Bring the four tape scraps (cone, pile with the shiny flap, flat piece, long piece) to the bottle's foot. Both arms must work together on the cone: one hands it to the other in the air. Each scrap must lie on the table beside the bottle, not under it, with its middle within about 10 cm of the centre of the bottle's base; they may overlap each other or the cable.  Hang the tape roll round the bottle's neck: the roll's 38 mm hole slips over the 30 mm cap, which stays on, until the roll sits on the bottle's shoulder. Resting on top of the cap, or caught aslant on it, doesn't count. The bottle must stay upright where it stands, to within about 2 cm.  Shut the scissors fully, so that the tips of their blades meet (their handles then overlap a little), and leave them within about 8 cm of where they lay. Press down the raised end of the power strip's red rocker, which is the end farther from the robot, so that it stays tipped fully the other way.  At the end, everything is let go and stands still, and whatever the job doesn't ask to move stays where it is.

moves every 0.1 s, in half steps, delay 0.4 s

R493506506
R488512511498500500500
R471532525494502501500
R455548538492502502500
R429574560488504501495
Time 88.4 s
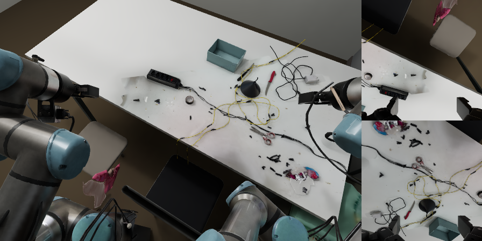C561 R605636343502588547400500504087 L423636349502588547400501503088

R408594577484506501495
R389614593480506502492
R375626603478508503490
R366636609476508503492
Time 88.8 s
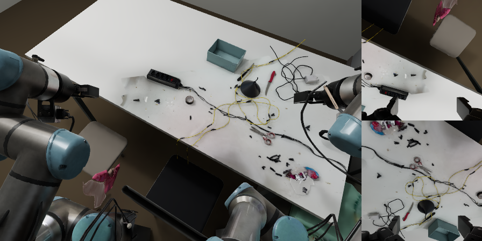C561 R603639346501589546400499505087 L423636349502588547400501503088

R360640612476508501495
R357642615476508501493
R355642615476508501500
R355640617476508501494
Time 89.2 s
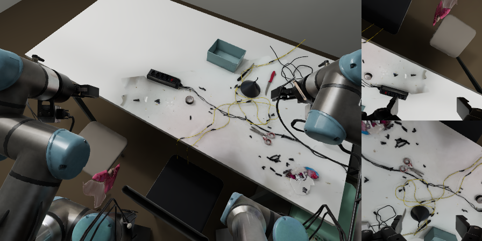C561 R591651356501592539400499507082 L423636349502588547400501503088

R355642615476508503494
R357642617476508503493
R357642617476508503494
R357642617476508503493
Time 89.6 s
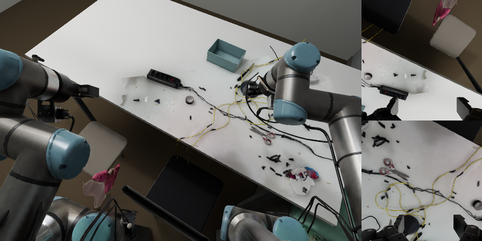C561 R574668369502596528401498511076 L423636349502588547400501503088

R357644617476506501494
R357644617476506501493
R357644617476506501494
R360640612478506503494
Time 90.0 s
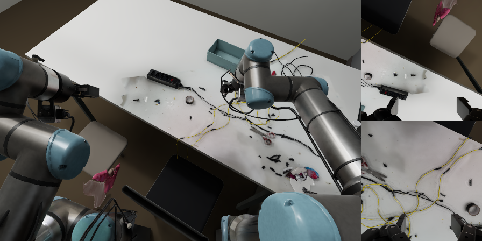C561 R557685383501598518401498514070 L423636349502588547400501503088

R366638609480506502495
R376626598484506501500
R388614590488504501500
R406596576492504502500
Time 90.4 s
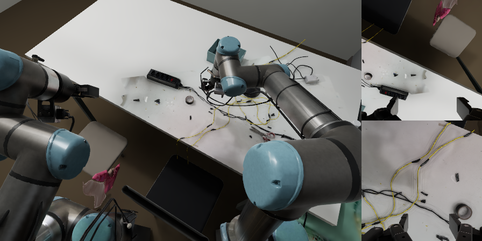C561 R541702397501600508401499517065 L423636349502588547400501503088

R422582564
R441562548
R457546536
R472528522
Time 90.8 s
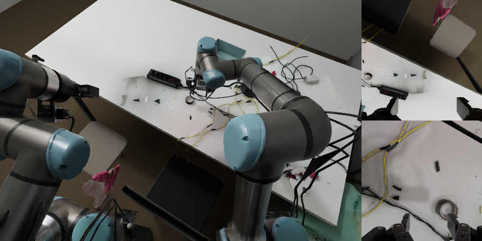C561 R526718410500600501402500519061 L423636349502588547400501503088

R483516514
R490508508
R493504506
R497502503
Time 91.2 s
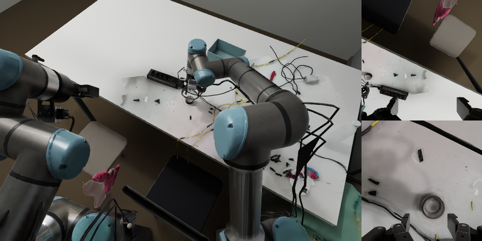C561 R518726416500600499402500520061 L423636349502588547400501503088

hold
hold
hold
hold
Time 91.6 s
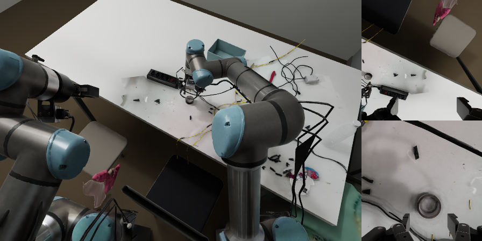C561 R517727417500600499402500520061 L423636349502588547400501503088

R498510492
R497520486
R496542480
R495562475
R496562480
R497560484
R498542490
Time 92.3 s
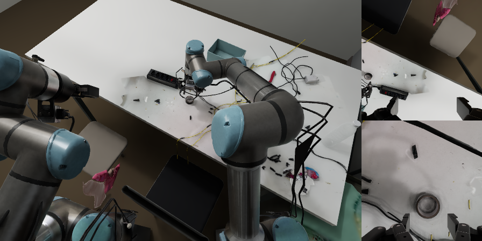C561 R516728417499600500402499520061 L423636349502588547400501503088

R499528494
R501516496500500498460
R501510496500500498460
R501506496500500498460
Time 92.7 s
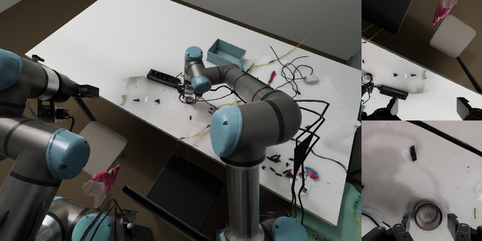C561 R515735415499600500402499520061 L423636349502588547400501503088

R501504496
R502502498500500500460
R502500498500500500460
R502500498500500500460
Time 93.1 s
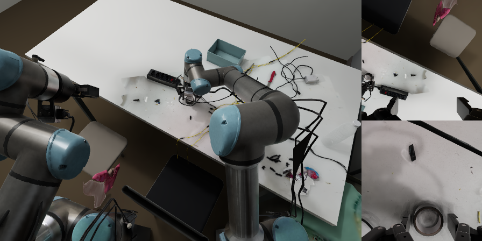C561 R515737414500600500402500520056 L423636349502588547400501503088

R502500498498500500460
hold
hold
hold
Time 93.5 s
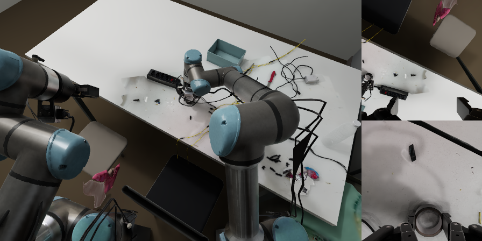C561 R515737414500600500402500520045 L423636349502588547400501503088

hold
hold
hold
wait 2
R500490500
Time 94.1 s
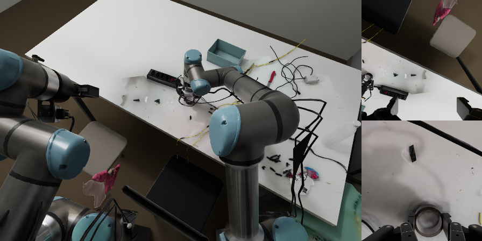C561 R515737414500600500402500520045 L423636349502588547400501503088

R500480500
R504450499
R508420498
R537384492
R566362484502502502490
R612366470502504502490
R650378455502506500490
R679396447500508500490
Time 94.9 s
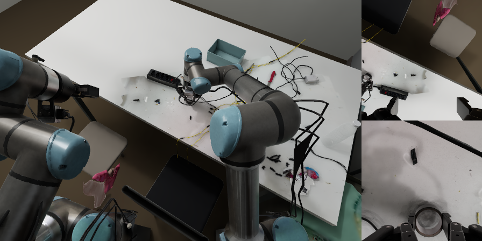C561 R516734413500600499402500520045 L423636349502588547400501503088

R696408439500508500490
R705416437500510500490
R709420434500510500490
R711422434500510500490
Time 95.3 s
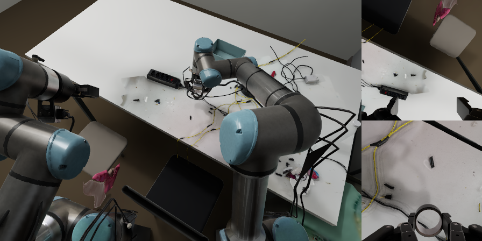C561 R527719411500600499402500522045 L423636349502588547400501503088

R711422434500508500490
R710422432500508500490
R710422432502508500490
R712424432502508500490
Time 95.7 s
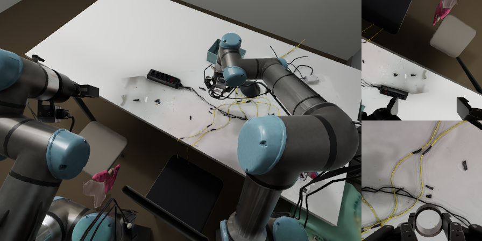C561 R551709403500600499403500525045 L423636349502588547400501503088

R712424432502508500490
R712424432500510500490
R712424432500510500490
R712428432500510500490
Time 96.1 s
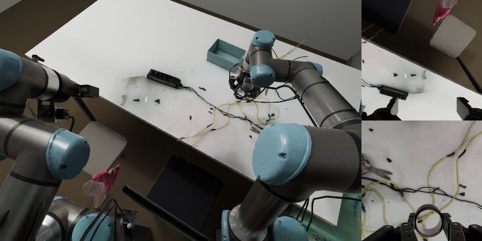C561 R576700396500600499404500529045 L423636349502588547400501503088

R714432431500510500490
R716436431502508500490
R717442433502508500490
R718450430502508500490
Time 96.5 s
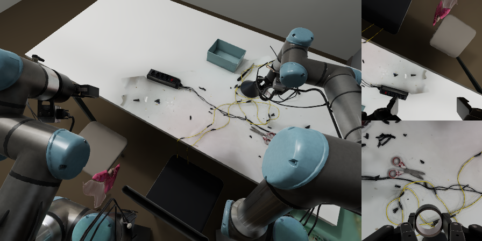C561 R602691388500600499405500532045 L423636349502588547400501503088

R720458430502510500490
R720466430500510500490
R722474430500510500490
R717484433500510502490
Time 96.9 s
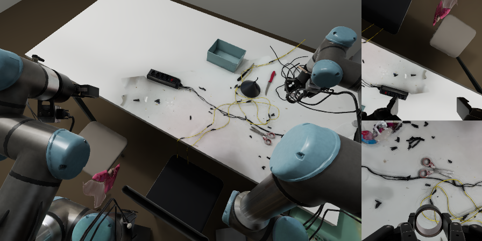C561 R628685380500600499407500536045 L423636349502588547400501503088

R713492434500508500490
R693496438500508500490
R676500444500506500490
R647502452500506500490
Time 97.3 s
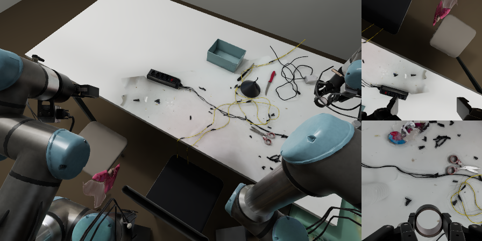C561 R654681372500600499408500540045 L423636349502588547400501503088

R626502460
R594500470
R571498479
R544498486
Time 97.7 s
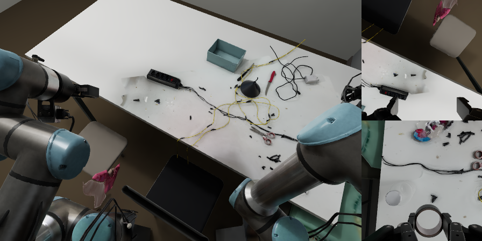C561 R678681365500600499409500543045 L423636349502588547400501503088

R527496490
R515496495
R507496496
R506496499
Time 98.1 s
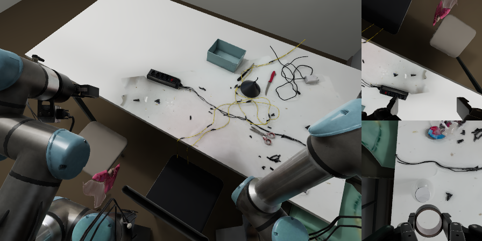C561 R690681361499600499410500544045 L423636349502588547400501503088

R504496499
R502496500
R502496500
hold
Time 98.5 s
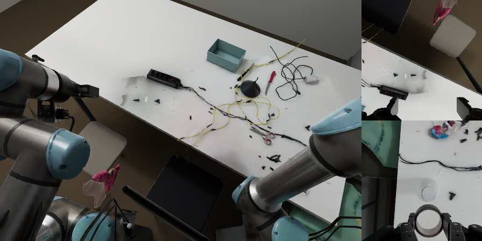C561 R692681360499600499410500544045 L423636349502588547400501503088

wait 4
R492502491
R488506484
R477510468
R468516456
R468522456
R471528459
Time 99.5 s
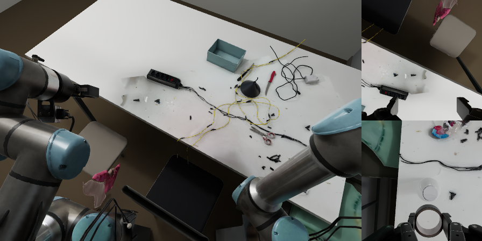C561 R693681360500600499410500544045 L423636349502588547400501503088

R480532472
R486534481
R492534490
R495534495
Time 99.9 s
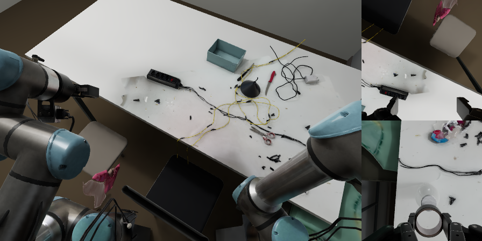C561 R690682356500600499410500544045 L423636349502588547400501503088

R497536497
R500538498
R500538498
R500538498
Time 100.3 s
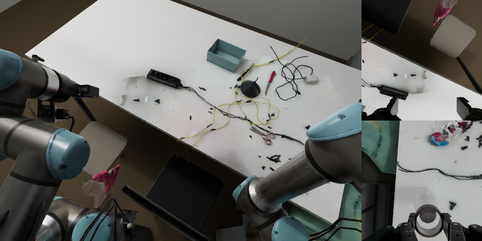C561 R688686353500600499410500544045 L423636349502588547400501503088

R500528498
R500520498
R500514498500502500517
R498510500500502500517
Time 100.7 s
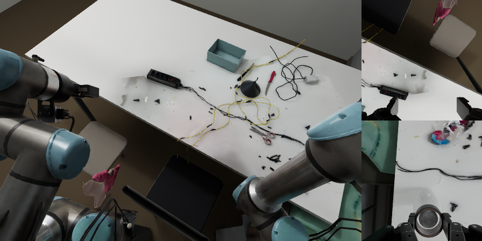C561 R688690353500600500410500544045 L423636349502588547400501503088

R498508500500502500517
R498506500500500500517
R498504500500500500517
hold
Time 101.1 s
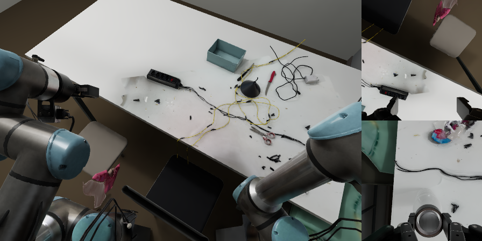C561 R688692353500600500410500544045 L423636349502588547400501503088

hold
hold
hold
R500486500
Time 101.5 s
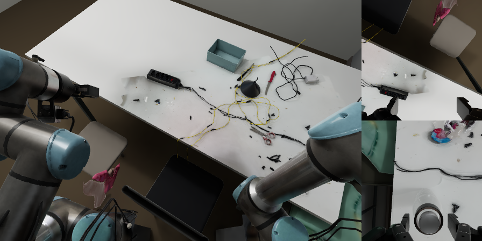C561 R687693353500600500411500545062 L423636349502588547400501503088

R500474500
R488446501500508500500
R476418501500518500500
R435424502502546500505
R396436504502572500505
R364466505502594500509
R343492503500610500509
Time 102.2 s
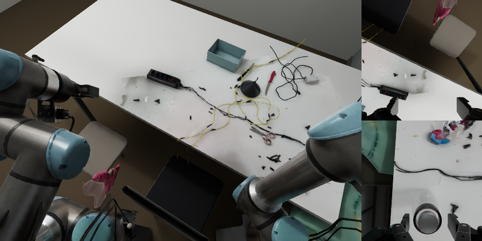C561 R687691353499600499411500545061 L423636349502588547400501503088

R339526504500618500510
R341550504500622500508
R351580503500626500510
R361602501500626500508
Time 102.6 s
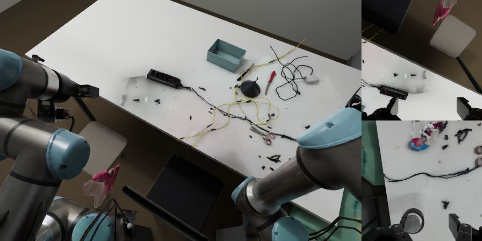C561 R676684353500600500425500566065 L423636349502588547400501503088

R369618502500626500510
R376630502500626500508
R374638503500624500509
R372642503500620498507
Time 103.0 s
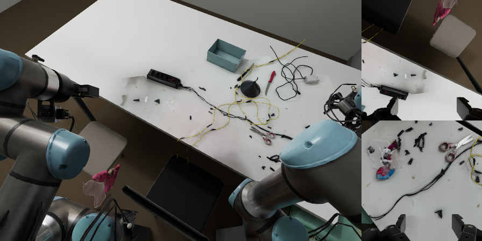C561 R657689354499600500467500594073 L423636349502588547400501503088

R372638503500600500507
R373630501500580500500
R385610500500554500500
R398594500500534500500
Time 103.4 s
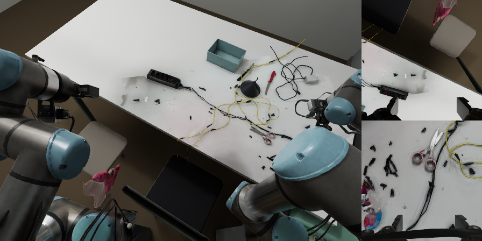C561 R642704354499600500518500598082 L423636349502588547400501503088

R422570500500520500500
R441550501500510500500
R463532500
R478518501
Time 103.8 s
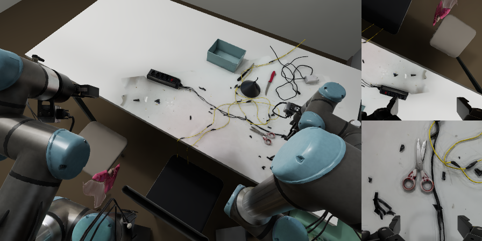C561 R627720355500600500552500586087 L423636349502588547400501503088

R490510500
R496504501
hold
hold
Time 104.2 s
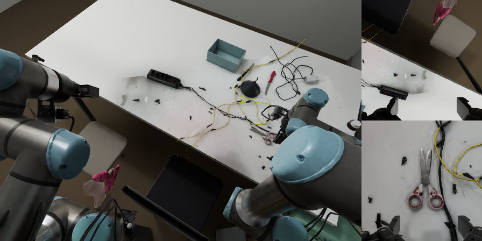C561 R619727355500600500557500582087 L423636349502588547400501503088

hold
R497506503
R493514504
R486534509
R479552515500502500500
R479562515
R482566512
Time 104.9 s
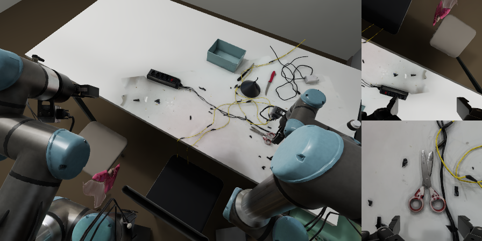C561 R618728355500600500557500582087 L423636349502588547400501503088

R488556509
R493546504
R497528503500500500492
R498514500500500500492
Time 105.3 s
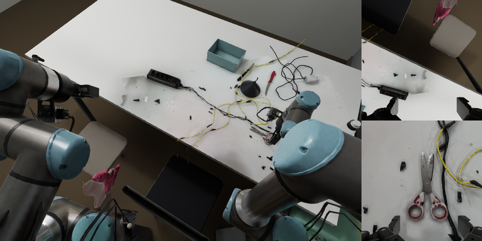C561 R616733356500600500558500582087 L423636349502588547400501503088

R498504500500500500485
R500498500500500500485
R500494500500500500483
R500494500500500500486
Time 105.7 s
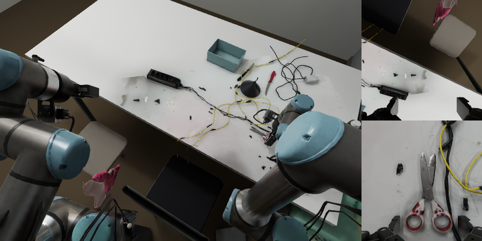C561 R615739357500600500558500582087 L423636349502588547400501503088

R500492500500500500483
R500492500500500500486
R500492502500500500476
R500494502500500498479
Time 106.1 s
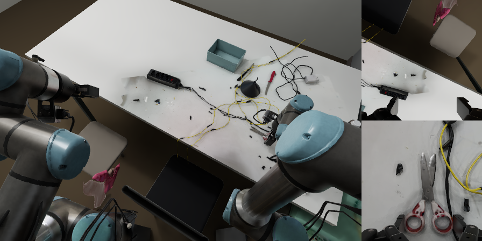C561 R614739357500600500558500582074 L423636349502588547400501503088

R500494502500500498483
R502496502502500498486
R502496502502500500488
R502496502502500500488
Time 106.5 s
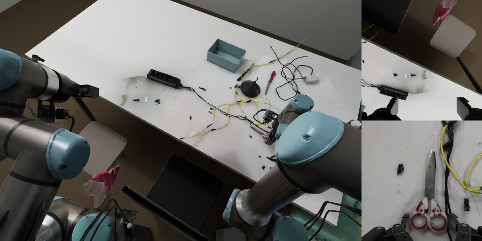C561 R614739357500600500558500582060 L423636349502588547400501503088

R502498502500500500488
hold
hold
hold
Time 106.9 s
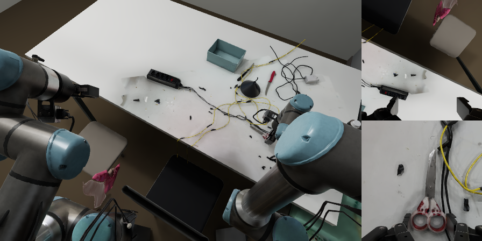C561 R614738357500600500558500582057 L423636349502588547400501503088

hold
R500500500500500500515
R500500500500500500515
R500500500500500500515
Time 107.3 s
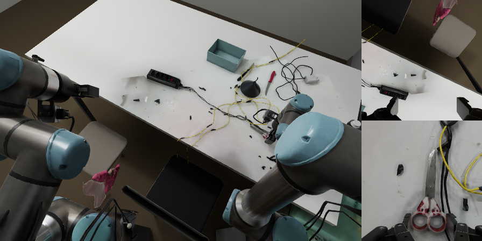C561 R614738357500600500558500582057 L423636349502588547400501503088

R500500500500500500515
R500500500500500500513
hold
hold
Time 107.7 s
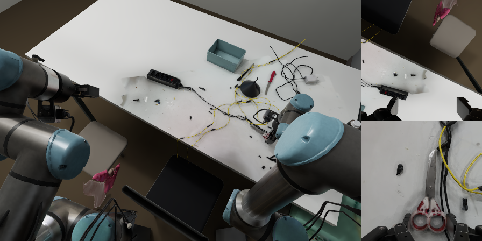C561 R614738357500600500558500582058 L423636349502588547400501503088

R500490500
R500480500
R498450500
R497424503500498500500
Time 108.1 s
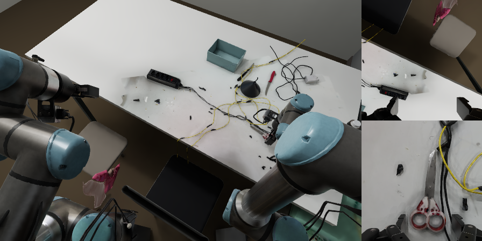C561 R614738357500600500558500582072 L423636349502588547400501503088

R468396511500478500495
R441378521500458500495
R405394533502432500490
R376414543502412500490
R357442549502396500488
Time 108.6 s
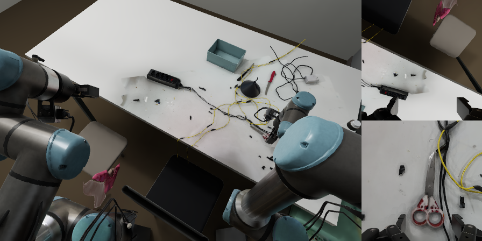C561 R614734357500600500558500582072 L423636349502588547400501503088

R345460552500388500490
R340474555500384500487
R338484555500382500490
R336490556500382500486
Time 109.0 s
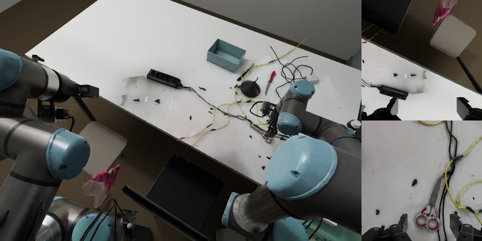C561 R605721361500600500536500593066 L423636349502588547400501503088

R334494556500382500489
R334498556500382500487
R332500555500382500489
R334504554500382500487
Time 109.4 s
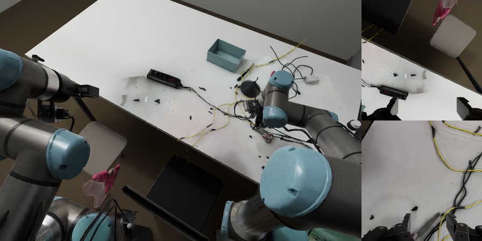C561 R586717367500600500490500599056 L423636349502588547400501503088

R334508554500380500490
R336510554500380500487
R336512554500380500490
R332520557500386500488
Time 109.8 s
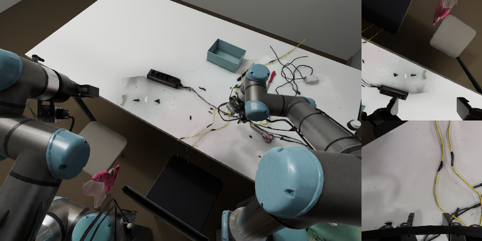C561 R567717374500600500444500583045 L423636349502588547400501503088

R330528557500392500490
R340542553500412500492
R351552549500432500494
R376556541500454500500
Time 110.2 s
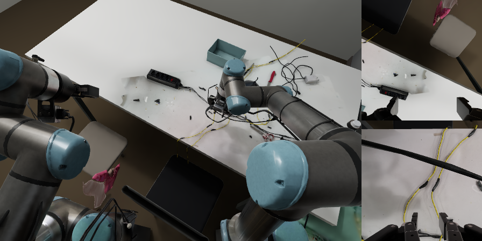C561 R547718381500600500411500546034 L423636349502588547400501503088

R397556535500472500500
R423548525500484500500
R445538518500492500500
R464524512
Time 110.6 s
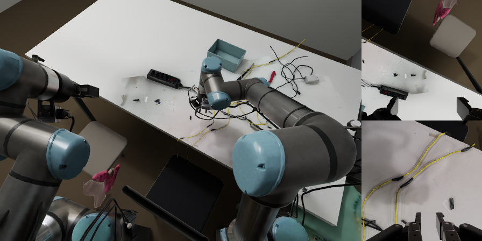C561 R528722388500600500400500509026 L423636349502588547400501503088

R479514507
R488508503
R492504502
R496502501
